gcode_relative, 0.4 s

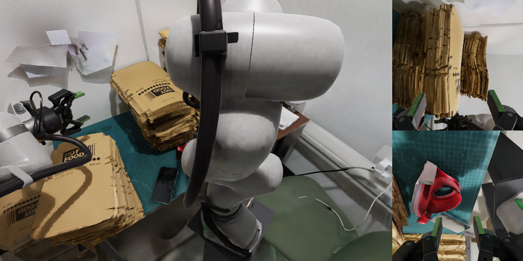R 171 -507 143, 9 39 -91, -98 22 0, 52. L 539 -224 318, 15 -97 -20, 4 -20 98, 91. Camera -122 4 795, 42 -55 -72, -79 -61 0

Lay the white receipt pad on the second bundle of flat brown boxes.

T1 G91 G1 X-9.2 Y-45.7 Z3.1 A-5.0 B1.1 C-1.0 S41.2
T2 G91 G1 X0.0 Y0.0 Z0.0 A0.0 B0.0 C0.0 S90.5
